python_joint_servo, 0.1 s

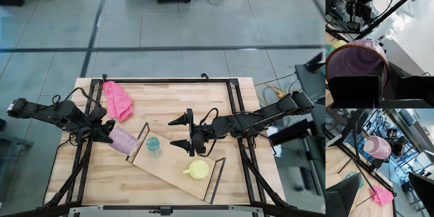R joints 19 79 54 16 17 -43, -87 -23 323, -1 99 -13, 69 10 72, 80. L joints -13 33 29 5 20 -55, -117 207 337, -52 -86 2, -50 32 80, 6. Camera -262 10 937, 42 0 -91, 0 -100 -1
right.servo_j([0.334, 1.376, 0.941, 0.273, 0.293, -0.759])
right.gripper.move(0.080)
left.servo_j([-0.230, 0.578, 0.501, 0.079, 0.341, -0.958])
left.gripper.move(0.006)

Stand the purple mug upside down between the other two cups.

right.servo_j([0.361, 1.426, 0.983, 0.254, 0.325, -0.939])
right.gripper.move(0.081)
left.servo_j([-0.229, 0.822, 0.423, 0.575, 0.209, -1.306])
left.gripper.move(0.000)
